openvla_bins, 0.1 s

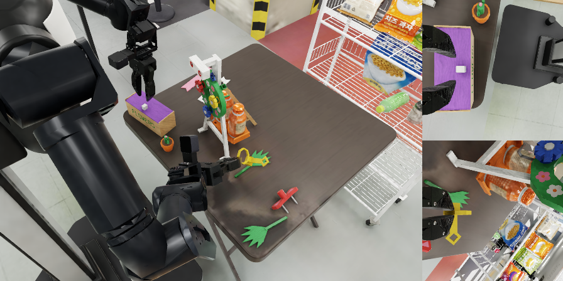R 86 62 1046, 69 -24 68, 71 2 -71, 8. L -249 -163 1212, -11 72 69, -76 -51 41, 45. Camera 820, 0 -63 -78

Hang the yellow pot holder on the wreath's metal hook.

113 125 132 123 135 108 0 128 128 128 128 128 128 125
